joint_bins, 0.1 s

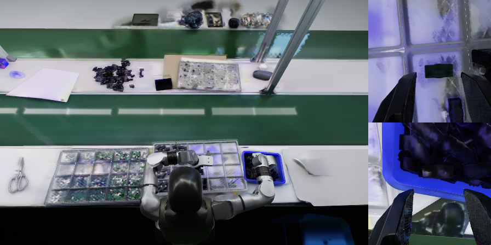R joints -40 -84 32 16 21 81 67, 197 -377 64, -2 1 -100, 11 -99 -1, 41. L joints -93 19 -72 3 -60 66 -25, 234 -97 65, -3 -43 -90, -100 7 0, 37. Camera -132 20 1086, 54 -2 -84, -1 -100 1

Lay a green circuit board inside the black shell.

128 128 128 128 128 128 128 126 128 128 128 128 128 128 128 114
